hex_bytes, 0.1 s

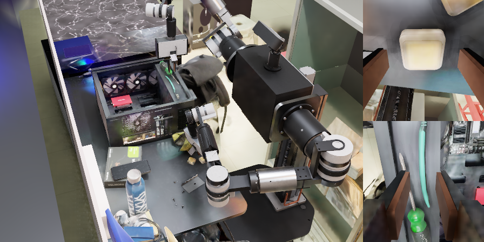R -45 1092 1610, -1 100 0, -96 0 -27, 20. L 99 1366 1301, 23 96 15, -54 0 84, 54. Camera 1392, 0 66 75, 100 0 0

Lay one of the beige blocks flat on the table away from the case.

800800800800800800C248037FF80C8008008004AC
